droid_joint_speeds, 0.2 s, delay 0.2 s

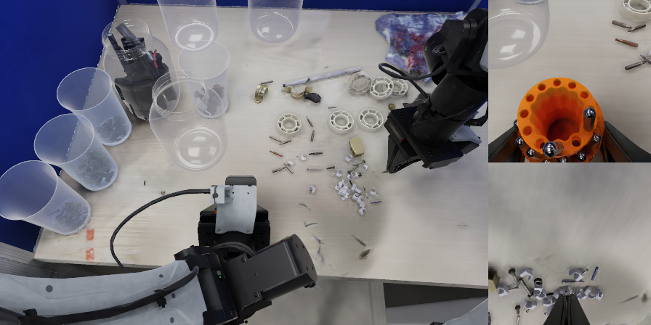R joints -4 108 77 -69 -8 65, 302 -229 61, -17 15 -97, -93 -35 11, 3. L joints -67 89 29 -5 -51 -57, 225 39 42, 82 7 -57, 6 -100 -3, 53. Camera 51 4 564, 44 4 -90, 5 -100 -2

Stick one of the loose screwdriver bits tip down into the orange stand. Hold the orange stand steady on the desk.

[0.00, -0.01, 0.01, 0.00, 0.02, 0.00, 1.00, 0.00, 0.00, 0.00, 0.00, 0.00, 0.00, 0.57]
